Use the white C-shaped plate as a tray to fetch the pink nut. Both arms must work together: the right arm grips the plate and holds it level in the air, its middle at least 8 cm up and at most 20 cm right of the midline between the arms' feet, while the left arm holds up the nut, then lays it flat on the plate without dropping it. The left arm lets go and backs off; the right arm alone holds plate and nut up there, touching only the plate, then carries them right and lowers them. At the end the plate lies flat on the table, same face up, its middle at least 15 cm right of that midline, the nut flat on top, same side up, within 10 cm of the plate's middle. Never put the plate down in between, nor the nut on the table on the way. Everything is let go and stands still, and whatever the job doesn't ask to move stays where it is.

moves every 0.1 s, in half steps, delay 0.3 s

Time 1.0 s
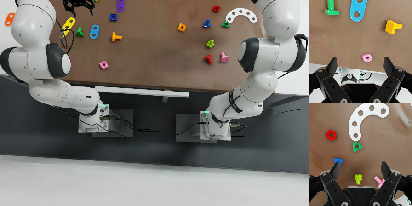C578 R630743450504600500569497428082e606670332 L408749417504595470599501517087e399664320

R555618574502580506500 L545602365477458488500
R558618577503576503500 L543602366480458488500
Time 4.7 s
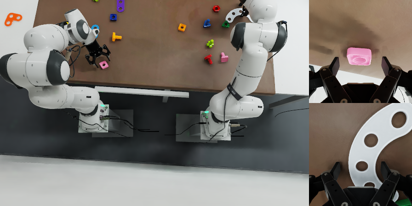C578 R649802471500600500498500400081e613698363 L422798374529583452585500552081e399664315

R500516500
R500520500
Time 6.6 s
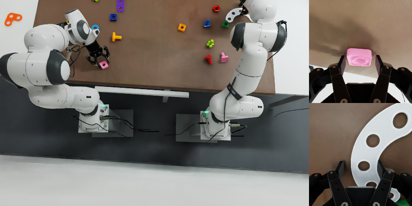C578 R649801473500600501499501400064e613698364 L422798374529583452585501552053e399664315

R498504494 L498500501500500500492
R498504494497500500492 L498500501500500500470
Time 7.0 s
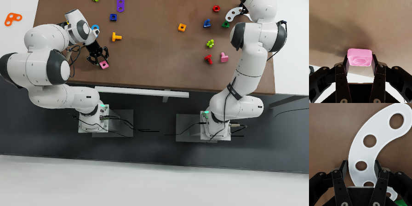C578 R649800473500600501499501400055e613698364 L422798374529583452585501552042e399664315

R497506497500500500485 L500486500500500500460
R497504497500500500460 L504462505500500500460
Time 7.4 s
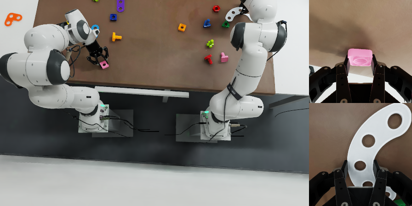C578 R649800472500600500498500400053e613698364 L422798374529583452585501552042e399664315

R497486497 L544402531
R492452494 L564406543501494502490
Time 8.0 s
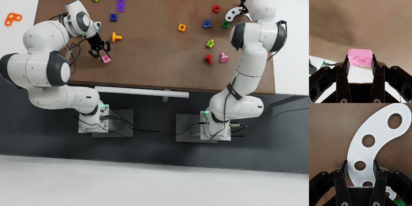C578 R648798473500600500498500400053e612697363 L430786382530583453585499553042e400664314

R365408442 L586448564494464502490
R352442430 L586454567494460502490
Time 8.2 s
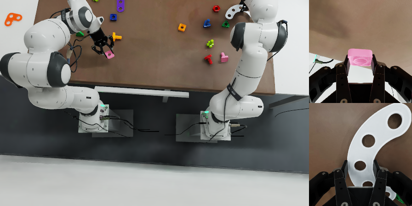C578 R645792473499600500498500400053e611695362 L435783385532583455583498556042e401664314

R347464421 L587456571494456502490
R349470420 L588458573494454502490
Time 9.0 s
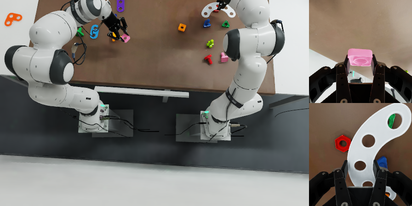C578 R596775461498600498498498400053e596679346 L463769407549583472551499586042e403664319

R354484436505496496490 L591454573497454500490
R356486437505496496490 L592454572497456500490
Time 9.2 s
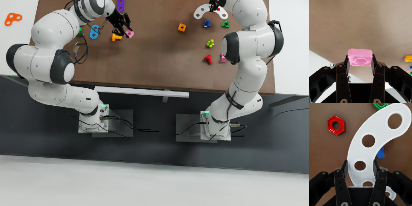C578 R583774457498600498498498400053e593677343 L469766412551583478540499591042e404664320

R355488440506498495490 L594454571497456500490
R357488442506498495490 L602460564496462498490
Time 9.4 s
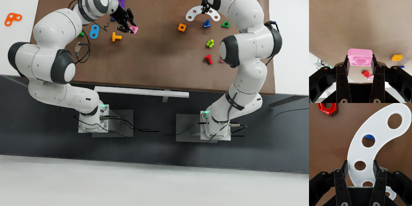C578 R574774454498600497499497400053e591676341 L474764416553583483532499595042e405665321

R358488443506498495490 L608466559496466498490
R370488449507496496490 L614482544496474498490
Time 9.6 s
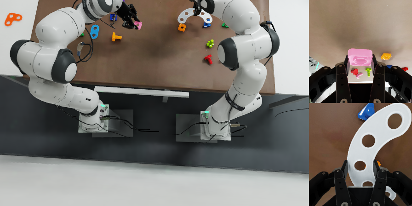C578 R558774449498600497499497400053e588675339 L482761423555583491518499598042e406665323

R381486455506496498490 L618494533497480500490
R409486468506496498490 L606512522497486500490
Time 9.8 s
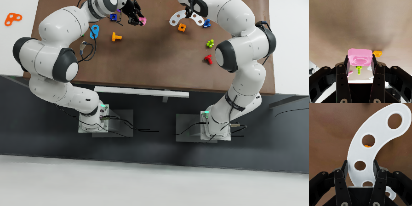C578 R549774446498600497498497400053e585675338 L488759426555583494511499599042e407666325

R431486479506498498490 L595524515498492501490
R459486495507498496490 L563532513
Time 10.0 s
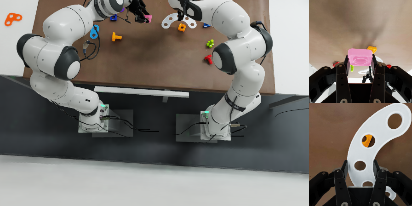C578 R535774441498600497499497400053e582675336 L498758429557582498503500600042e410667329

R480488504507498496490 L539534512
R493488511506498495490 L517520512
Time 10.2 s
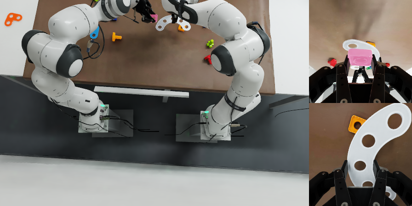C578 R528774438498600497499497400053e581675336 L506760430558582499501501600042e412668332

R499490511505498496490 L506508511
R500490510505498496490 L504494507
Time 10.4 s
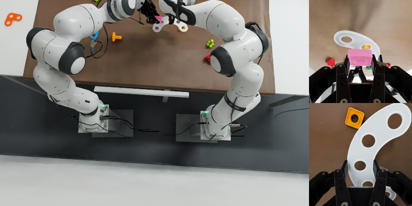C578 R525773437498600497499497400053e580675335 L510764430558582499501501600042e414669335

R500492510505496496490 L502486506
R502492509505496496490 L502484506
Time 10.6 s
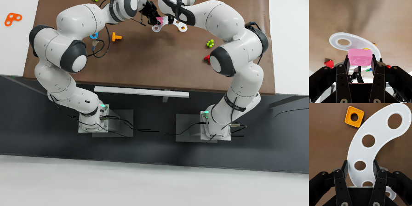C578 R525773437498600498499498400053e580675335 L510767430557582498500502600042e414670337

R501492507 L502486506
R501494504 L503488503
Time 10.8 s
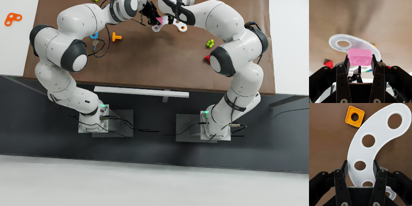C578 R525773437499600498499498400052e580675335 L511767430557582499500502600042e414670337

R501496502 L500494500
L499496498
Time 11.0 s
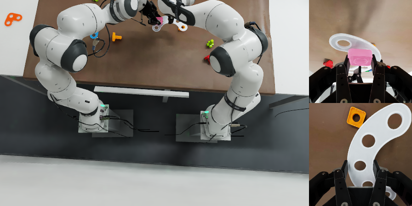C578 R525773438500600499500499400052e580675335 L511766431558582499500501600042e414670337

L497500497
L497500497
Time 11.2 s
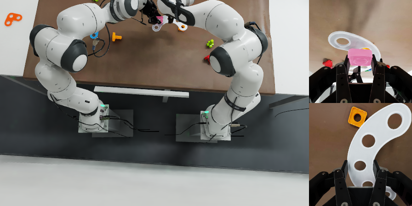C578 R525772438500600500500500400052e580675335 L511765431557582500500501600042e414670337

L497500497
L497500497
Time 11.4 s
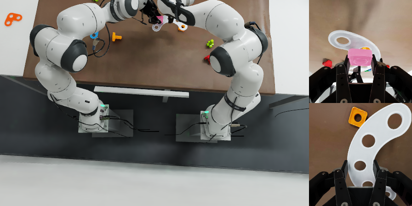C578 R525772438500600500500500400052e580675336 L511765431557582500500500600042e414670337

L497500497
L497500497
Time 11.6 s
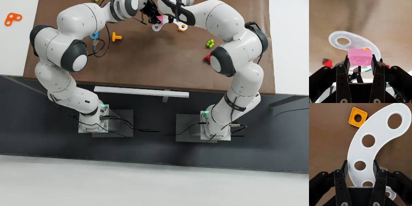C578 R525772438500600500500500400052e580675336 L511765431556583499500501600042e414670337

L497500497
L497500497
L497500497
L497500497
L497500497
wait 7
L499504498
L499510498
L500516497
L502520499
L503520500
L504520502
L507520505
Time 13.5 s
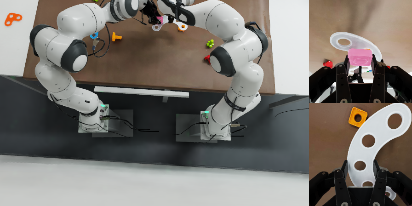C578 R525772438500600500500500400052e580675336 L511766431556583499500501600042e414670337

L507522505
L506522508
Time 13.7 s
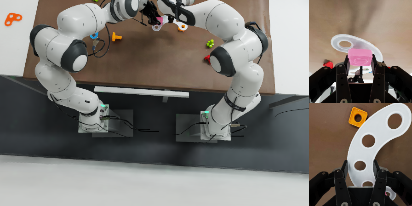C578 R525772438500600500500500400052e580675335 L511767430556583498500502600042e414670337

L508522509
L509520511
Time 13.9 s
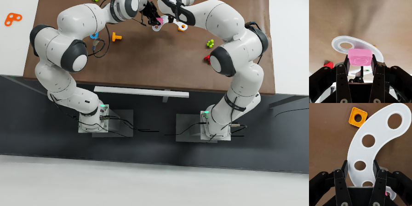C578 R525772438500600500500500400052e580675335 L510767430556583498500502600042e414670337

L510520512
L512518511
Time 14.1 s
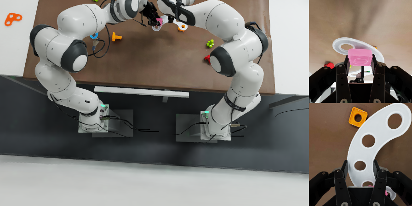C578 R525772438500600500500500400052e580675335 L510768430555583498500502600042e414670337

L513516513
L513516513
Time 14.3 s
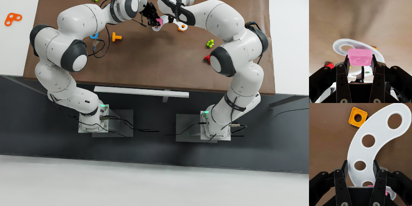C578 R525772438500600500500500400052e580675335 L510768429555583498500502600042e414670337

L513514513
L513514513
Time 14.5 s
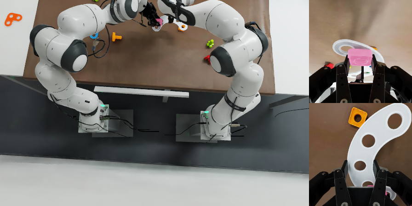C578 R525772438500600499500499400052e580675335 L510768429555583498500502600042e414670337

L510514510
L509510508
R497498503 L500500500500500500490
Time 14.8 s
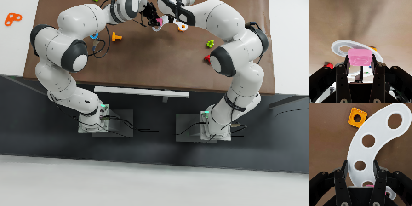C578 R525772438500600499500499400052e580675335 L510769430555583499499502600042e415670338

R497496505 L500500500
R497494505
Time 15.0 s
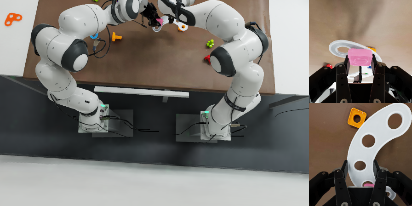C578 R526773437500600499500499400052e580675335 L511770430555583500500501600042e415671338

R497496505
R497496505 L500498500500500500514
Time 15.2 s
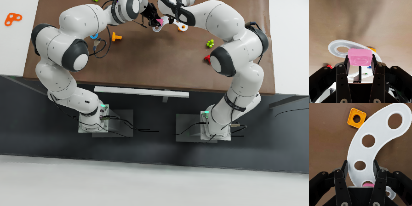C578 R526773437500600499500499400052e580675335 L511770431555583500500500600042e415671338

R498496504 L500496500500500500514
R497496503 L500496500500500500532
R497496503 L499494498500500500528
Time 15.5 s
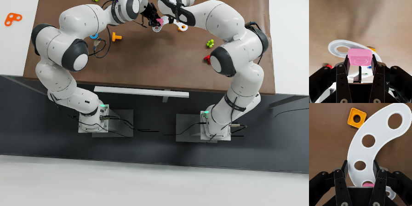C578 R526773438500600499500499400052e580675335 L511770431555583500500500600042e415671338

L497486500500500500528
R498506501 L494478499500500500520
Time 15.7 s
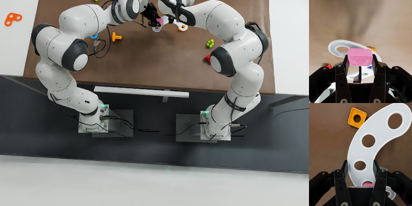C578 R525772438500600500500500400052e580675335 L511770431555583500500500600051e415671338

R500508500 L479452499500500500510
R500508500 L463426499
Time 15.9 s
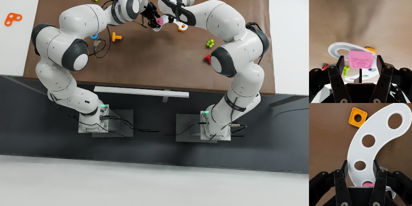C578 R525771438500600500500500400052e580675335 L511770431555583500500500600074e415671339

R500508500 L427406495
R500508500 L396394490
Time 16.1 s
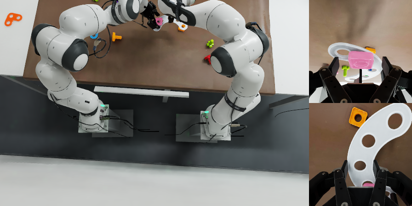C578 R525771438500600500500500400052e580675335 L511770431555583500500500600084e415671338

R500508500 L374400485
R500506500 L364414479
